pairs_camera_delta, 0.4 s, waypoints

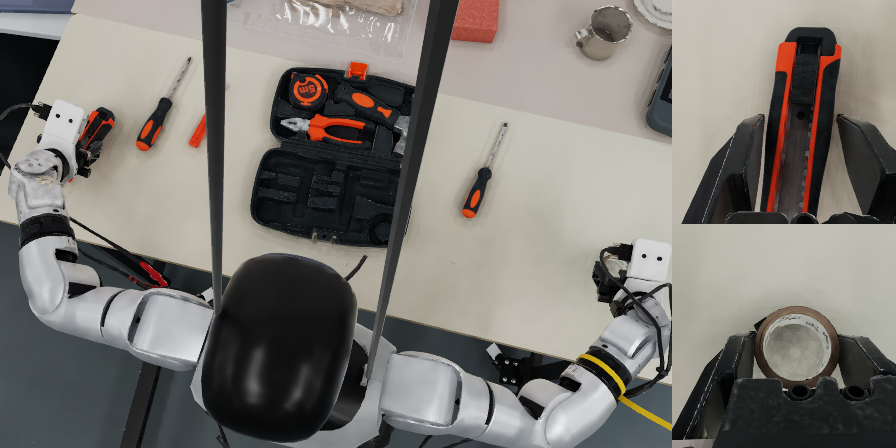R 423 68 978, 11 -41 91, 99 16 -5, 46. L -400 -134 1033, 10 -45 89, 94 35 7, 37. Camera 991, 0 -28 -96

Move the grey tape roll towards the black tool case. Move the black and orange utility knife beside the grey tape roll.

R: position x=-16 y=-17 z=-31 rotation rx=+1.6 ry=+0.1 rz=+0.1 grip=-14 | L: position x=+18 y=-14 z=-36 rotation rx=+1.7 ry=+0.5 rz=-0.2 grip=-16
